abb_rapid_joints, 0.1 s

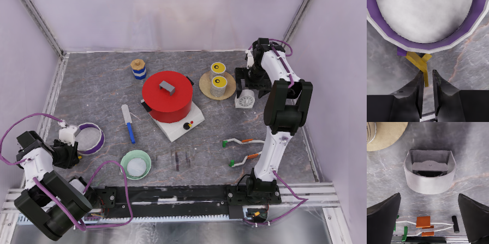R joints -5 120 101 -62 0 -2, 408 -338 96, 16 1 -99, -4 -100 -2, 87. L joints 44 57 25 -44 26 58, 149 381 36, 47 -18 -87, -30 -95 3, 14. Camera -150 -31 903, 47 -2 -88, -2 -100 1
T_ROB_R: MoveAbsJ [-5.1,119.7,100.6,-62.4,-0.4,-1.6], vmax, fine, tool0;
T_ROB_R: g_MoveTo 86.9;
T_ROB_L: MoveAbsJ [44.5,56.9,25.3,-44.1,26.2,57.6], vmax, fine, tool0;
T_ROB_L: g_MoveTo 14.2;

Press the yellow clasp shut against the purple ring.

T_ROB_R: g_MoveTo 87.2;
T_ROB_L: MoveAbsJ [38.4,50.2,22.3,-39.9,17.7,36.6], vmax, fine, tool0;
T_ROB_L: g_MoveTo 14.4;
